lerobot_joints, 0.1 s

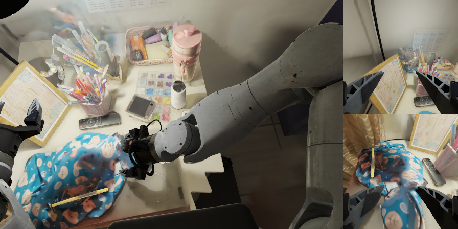R joints 5 -72 -47 -116 86 -1 -16, 268 121 74, 10 71 -70, 99 -14 -1, 78. L joints 113 -83 -127 -136 -10 45 -31, 393 351 244, 94 -3 -34, -4 -100 0, 78. Camera 82 5 827, 37 -5 -93, -13 -99 0
{"right_j1.pos": 5.1, "right_j2.pos": -71.5, "right_j3.pos": -47.0, "right_j4.pos": -116.0, "right_j5.pos": 86.0, "right_j6.pos": -1.1, "right_j7.pos": -15.5, "right_grip.pos": 99, "left_j1.pos": 113.3, "left_j2.pos": -83.3, "left_j3.pos": -126.6, "left_j4.pos": -136.2, "left_j5.pos": -10.4, "left_j6.pos": 45.1, "left_j7.pos": -31.3, "left_grip.pos": 99}

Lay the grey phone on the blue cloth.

{"right_j1.pos": 6.0, "right_j2.pos": -70.0, "right_j3.pos": -44.0, "right_j4.pos": -115.1, "right_j5.pos": 89.4, "right_j6.pos": 4.9, "right_j7.pos": -16.4, "right_grip.pos": 100, "left_j1.pos": 113.3, "left_j2.pos": -83.3, "left_j3.pos": -126.6, "left_j4.pos": -136.2, "left_j5.pos": -10.4, "left_j6.pos": 45.1, "left_j7.pos": -31.3, "left_grip.pos": 100}
